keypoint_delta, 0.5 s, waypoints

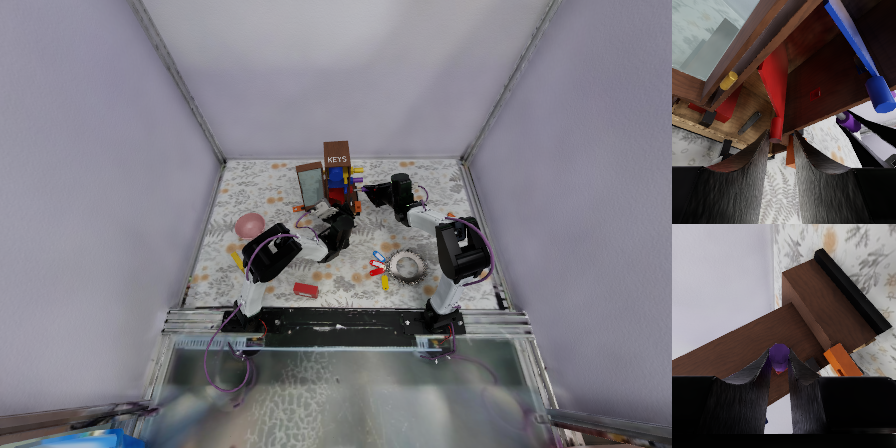R 106 816 639, -38 47 80, 4 87 -49, 18. L 11 844 583, -8 9 99, 72 -68 12, 24. Camera 957, -2 86 51, 100 2 0

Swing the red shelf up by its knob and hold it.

R498503502506519492504487509 L510460498506490499502499501
